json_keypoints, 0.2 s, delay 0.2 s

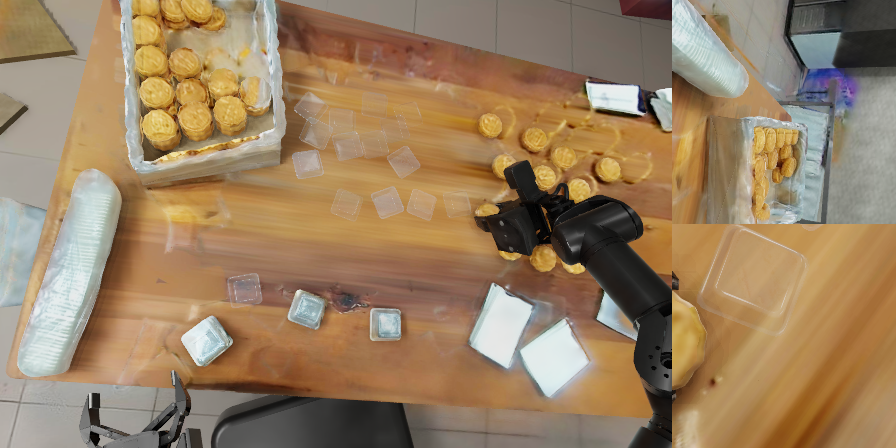R 488 -570 23, 30 6 -95, 17 -99 0, 56. L 463 227 232, 96 -15 -25, -15 -99 2, 105. Camera 481 37 948, 12 -25 -96, -37 -91 19
{"right": {"points": [451.2, -576.9, 137.6, 481.0, -532.7, 23.5, 494.2, -607.9, 23.4]}, "left": {"points": [347.7, 244.2, 261.7, 453.4, 165.0, 232.9, 471.7, 288.3, 230.6]}}

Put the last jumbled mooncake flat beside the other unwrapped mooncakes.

{"right": {"points": [450.7, -577.9, 133.1, 479.4, -528.2, 18.9, 494.5, -614.4, 18.8]}}
